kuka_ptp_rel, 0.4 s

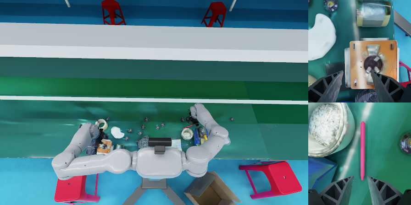R joints -37 -44 9 -60 -17 -6 67, 408 -341 65, -9 -4 -100, 93 36 -10, 19. L joints -11 8 47 -100 3 -6 -55, 219 442 139, -2 -14 -99, -99 10 0, 42. Camera -119 41 1436, 48 -2 -88, 0 -100 2

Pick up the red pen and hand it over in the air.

R: PTP_REL {A1 -0.82, A2 -1.93, A3 -0.38, A4 3.26, A5 -0.38, A6 -1.06, A7 -1.59}
R: GRIP(18.5)
L: GRIP(42.2)
